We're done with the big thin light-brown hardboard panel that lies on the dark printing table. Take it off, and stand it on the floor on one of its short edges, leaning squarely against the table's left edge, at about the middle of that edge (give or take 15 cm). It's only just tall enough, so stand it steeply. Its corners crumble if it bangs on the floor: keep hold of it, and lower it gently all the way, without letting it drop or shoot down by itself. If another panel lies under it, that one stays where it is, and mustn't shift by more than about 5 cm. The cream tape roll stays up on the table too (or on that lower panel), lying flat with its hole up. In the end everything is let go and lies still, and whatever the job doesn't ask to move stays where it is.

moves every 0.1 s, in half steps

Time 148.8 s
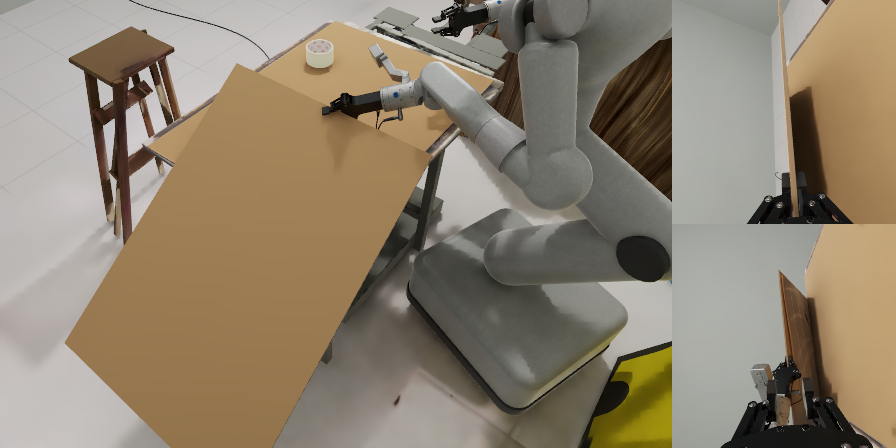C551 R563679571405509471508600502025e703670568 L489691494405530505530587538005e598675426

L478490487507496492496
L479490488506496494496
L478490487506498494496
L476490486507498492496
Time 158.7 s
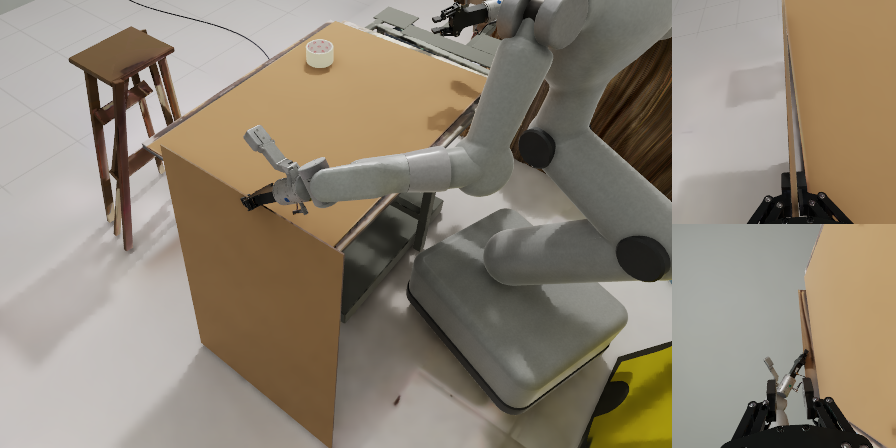C551 R563679571405509471508600502025e703670568 L444719449431561539559518578005e567679438

L495498504
L497498505
L497496505
L497496505
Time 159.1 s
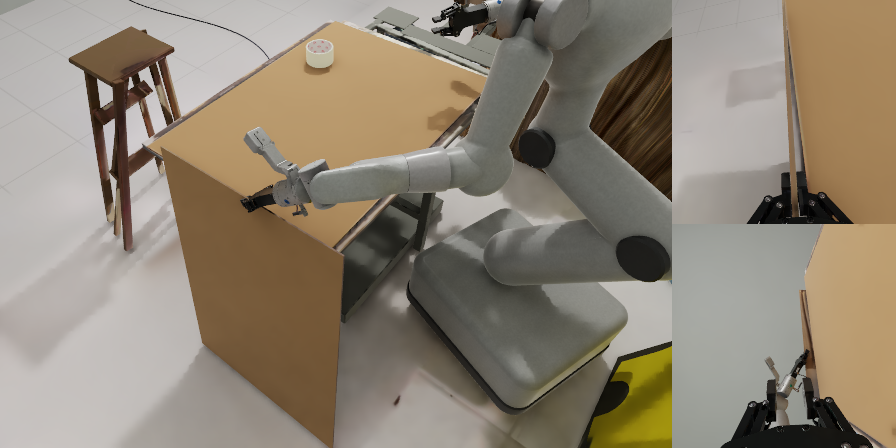C551 R563679571405509471508600502025e703670568 L444720448431561538559518578005e567679439

L497498505
L497498505
L497498505
L497498505
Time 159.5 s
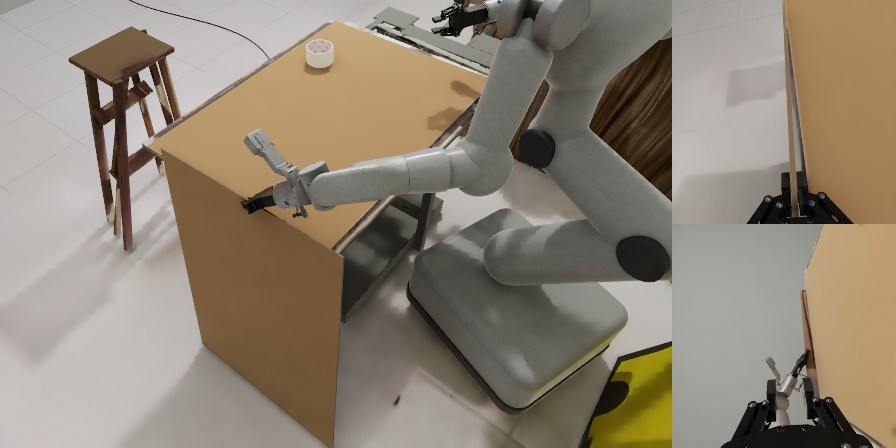C551 R563679571405509471508600502025e703670568 L444721448431561538559518579006e567679439

L497496505
L497494505
L497492505
L497492505
L497492505
L497492505
L497492505
L497492505
L497492505
L497492505
L497492505
L497492505
L497492505
L497492505
L500494504
L502494501502502504495
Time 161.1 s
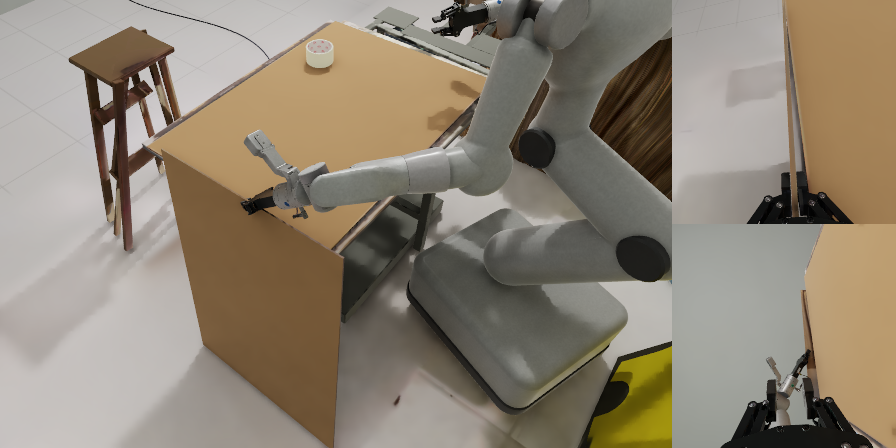C551 R563679571405509471508600502025e703670568 L444722448431561539559518578006e567679439

L504496500
L504498500
L504498500
L504498500
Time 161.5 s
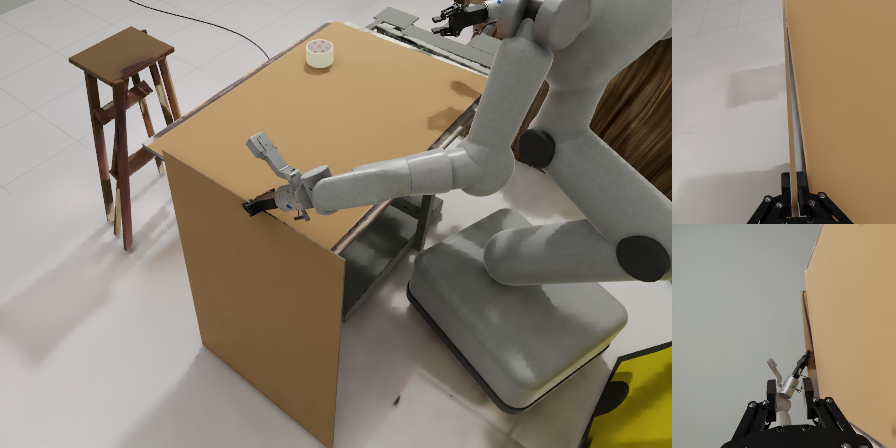C551 R563679571405509471508600502025e703670568 L445722447430560539559518579006e568679439

L504498500
L504498500
L504498500
L504498500
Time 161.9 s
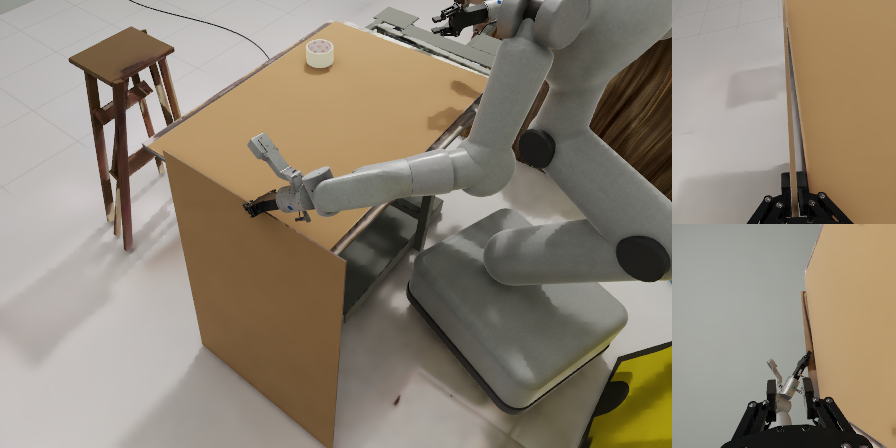C551 R563679571405509471508600502025e703670568 L445722447430560539559518578006e569679438

L504500500
L505500499502502501495
L505500499
L505500499
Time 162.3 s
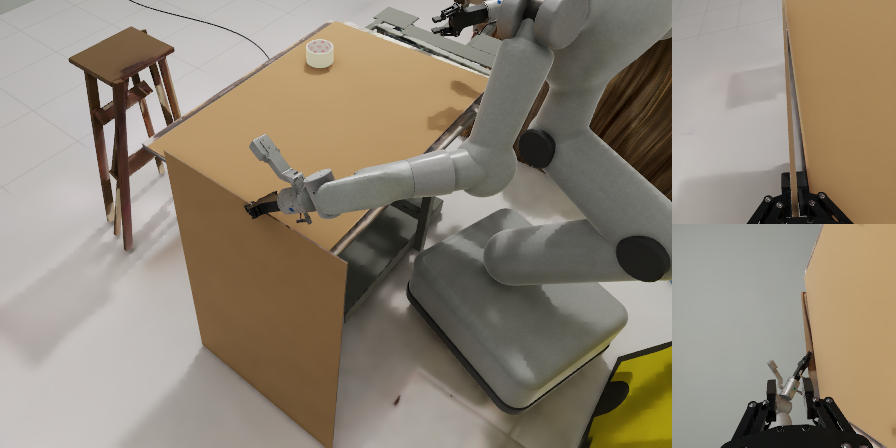C551 R563679571405509471508600502025e703670568 L446723446430559540560518578005e569679438

L505500499
L504500500
L503500502
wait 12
L503500502502502501523
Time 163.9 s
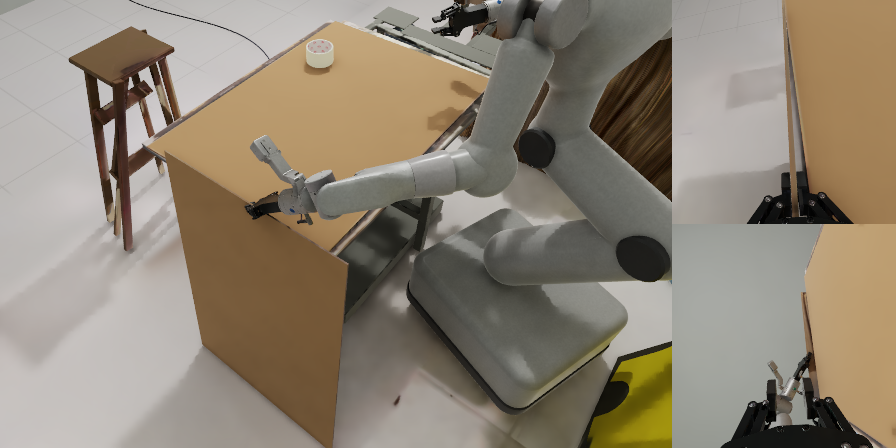C551 R563679571405509471508600502025e703670568 L446723446430559540560518578007e569679438

L503500502502502501523
L504502498500500500518
L502502497
L500502496
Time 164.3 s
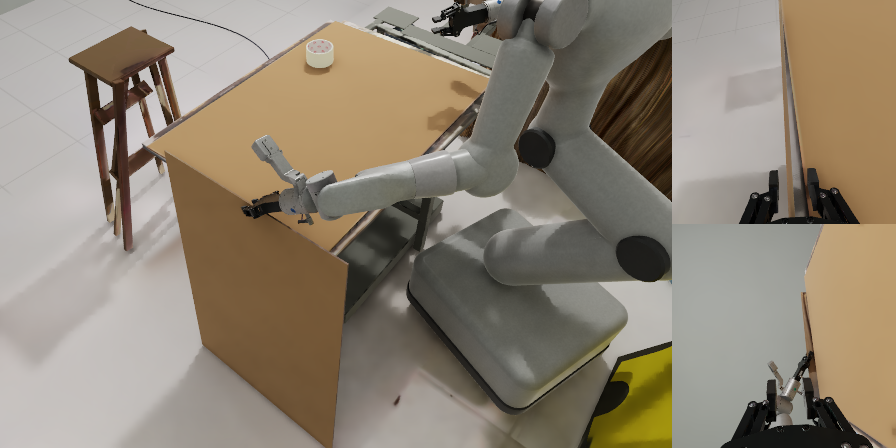C551 R563679571405509471508600502025e703670568 L447723447430558541560518578027e570680438

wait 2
L505490496
L511480493
L517476491
L517478491
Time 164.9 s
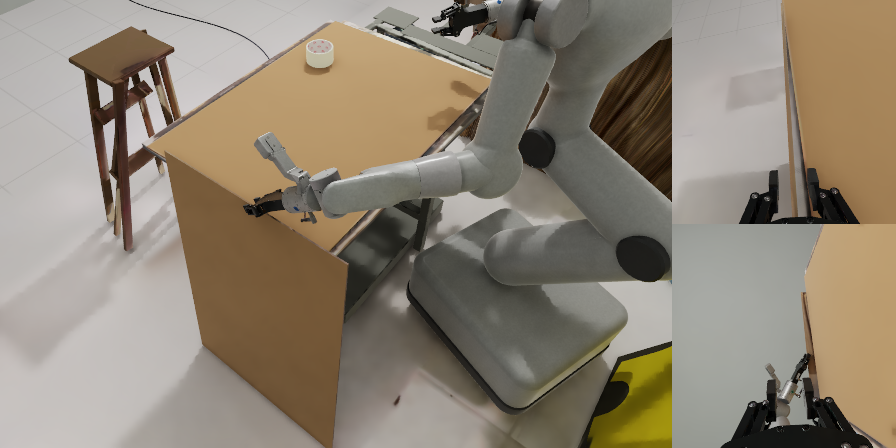C551 R563679571405509471508600502025e703670568 L449719445430558541560518578027e572680437

L517478491
L515480495
L513480494
L516478493
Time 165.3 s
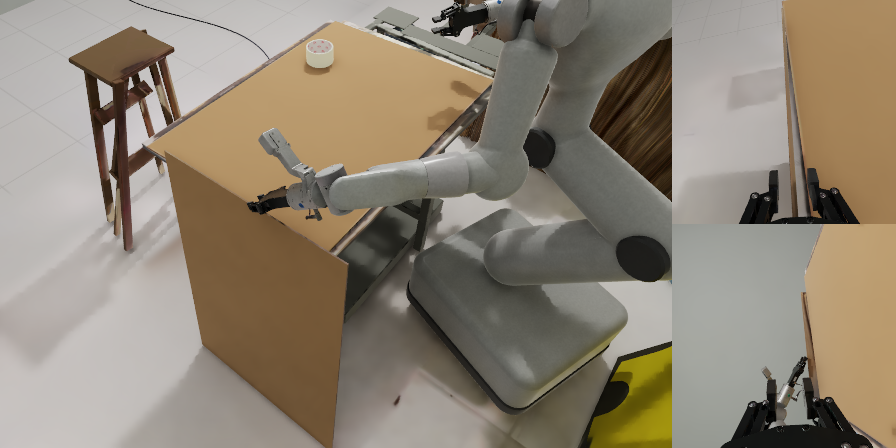C551 R563679571405509471508600502025e703670568 L452715443430558541560518578027e575680436

L517476491
L516476493
L516476493
L513480494
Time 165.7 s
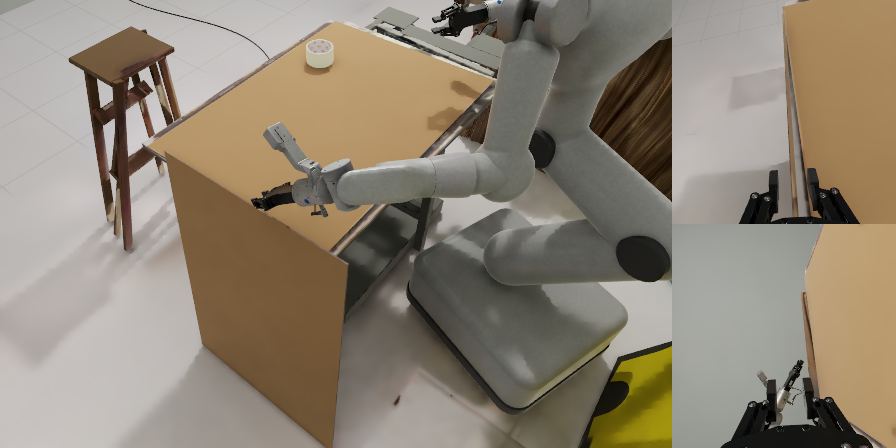C551 R563679571405509471508600502025e703670568 L455710442430558541560518578027e577679434

L514482492
L516478493
L517476491
L516476493e515490479
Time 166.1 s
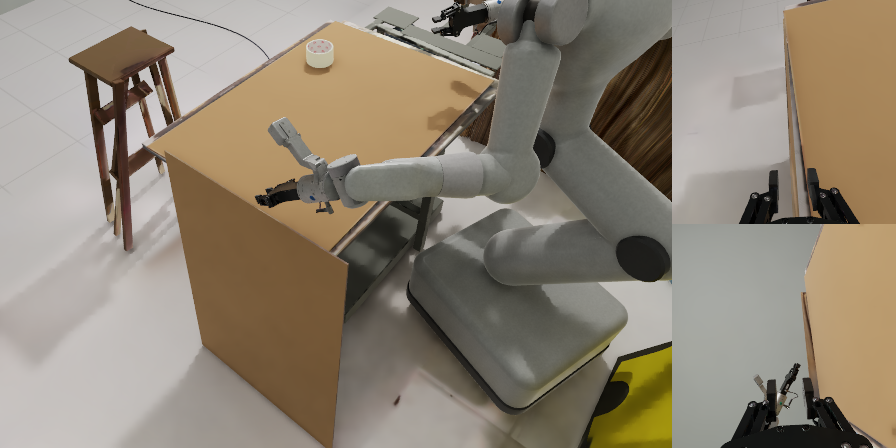C551 R563679571405509471508600502025e703670568 L458705440430558541560518578027e580679432

L516478493e516490477
L514484492
L514480492
L516478493
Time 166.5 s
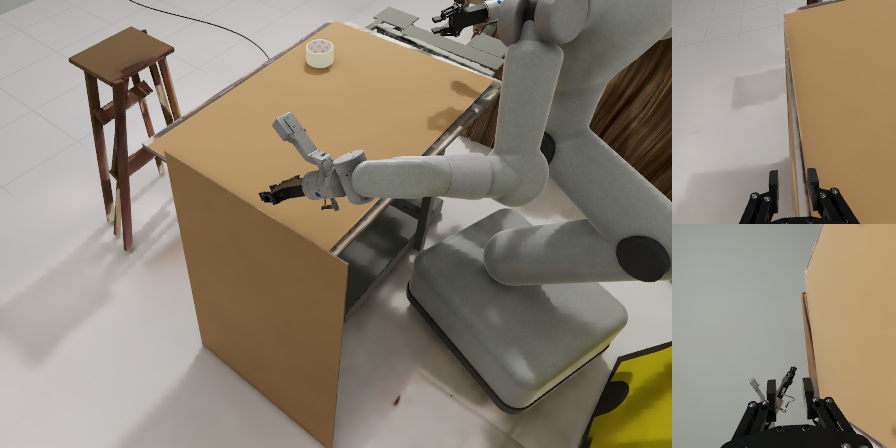C551 R563679571405509471508600502025e703670568 L461701438430558541560518578027e582677429

L517476491
L517476491
L517476491e517486475
L513480494e515484474
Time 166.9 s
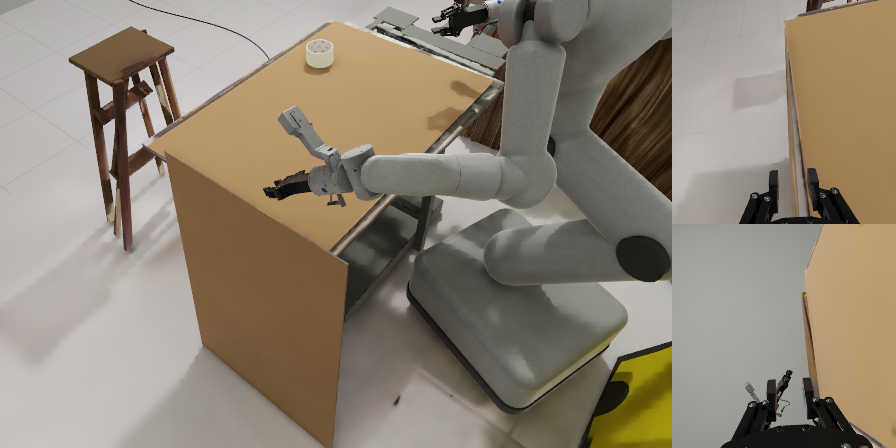C551 R563679571405509471508600502025e703670568 L464696437430558541560517578027e585676426

L507494495
hold
hold
hold
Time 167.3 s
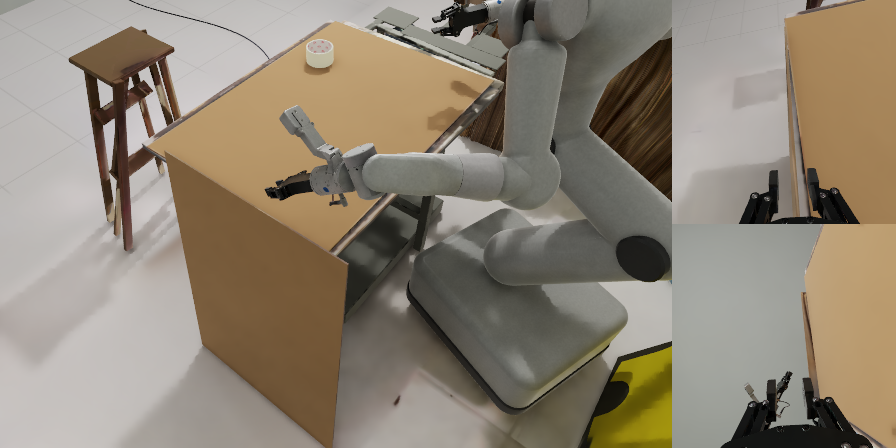C551 R563679571405509471508600502025e703670568 L464696436430558541560518578027e586675425

hold
hold
hold
hold
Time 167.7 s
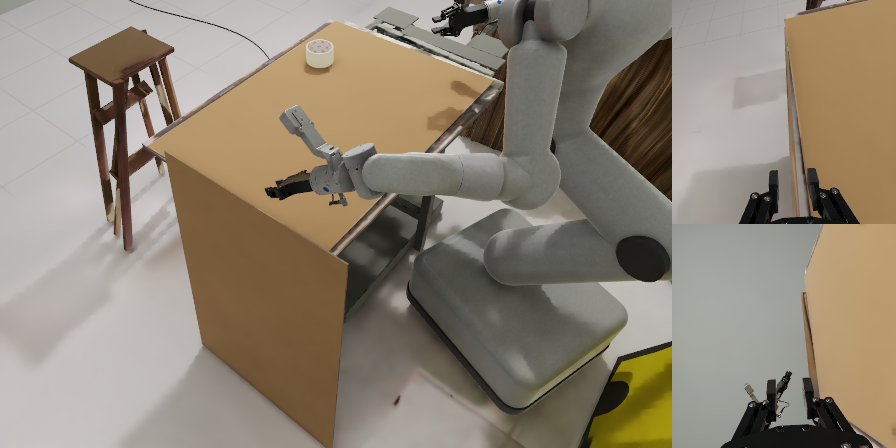C551 R563679571405509471508600502025e703670568 L464696436430558541560518578027e586675425

hold
hold
hold
hold
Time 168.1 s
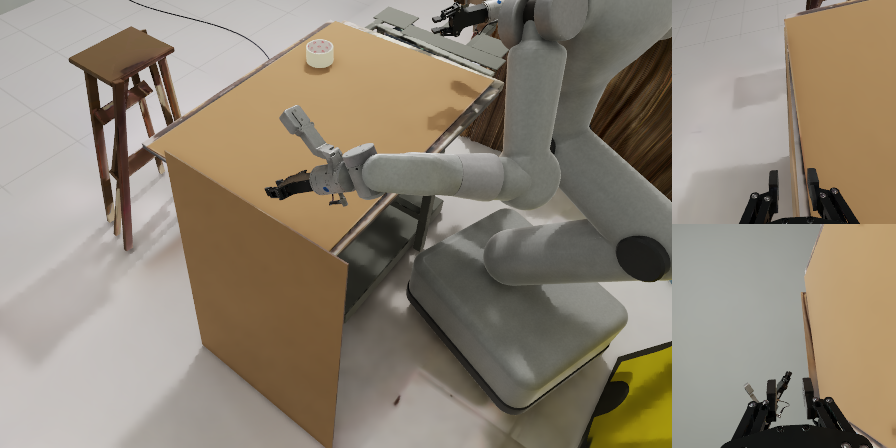C551 R563679571405509471508600502025e703670568 L464696436430558541560518578027e586675425

hold
hold
hold
hold
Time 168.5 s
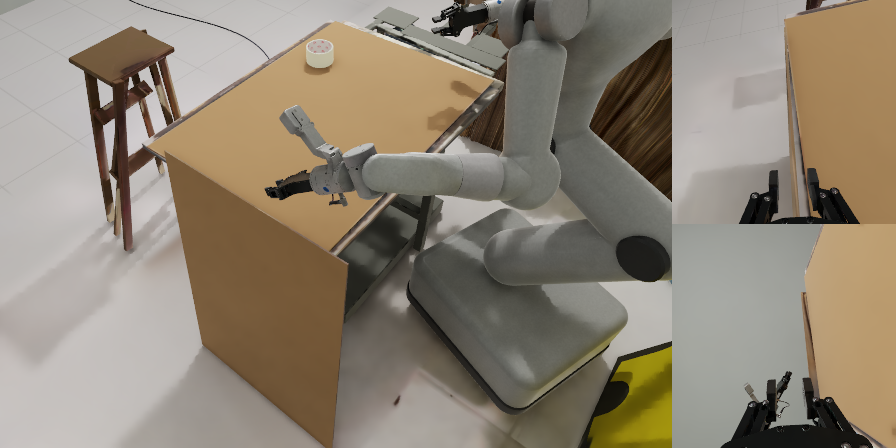C551 R563679571405509471508600502025e703670568 L464696436430558541560518578027e586675425

done
